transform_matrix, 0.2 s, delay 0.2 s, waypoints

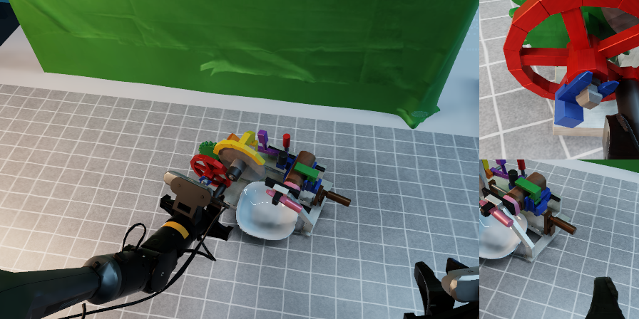R 261 -229 236, 83 16 -53, 24 -97 8, 30. L 410 96 56, 82 -28 -49, -32 -95 0, 17. Camera 93 -7 661, 57 9 -82, 16 -99 0
right matrix: 0.498 0.240 0.833 0.261 0.196 -0.967 0.162 -0.229 0.845 0.083 -0.529 0.236; gripper: 0.030
left matrix: 0.467 -0.323 0.823 0.410 -0.159 -0.946 -0.282 0.096 0.870 0.001 -0.494 0.056; gripper: 0.017

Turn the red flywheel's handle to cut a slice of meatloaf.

right matrix: 0.505 0.238 0.830 0.260 0.188 -0.968 0.164 -0.230 0.843 0.073 -0.533 0.236
left matrix: 0.470 -0.325 0.821 0.410 -0.155 -0.946 -0.286 0.096 0.869 0.007 -0.495 0.056; gripper: 0.012
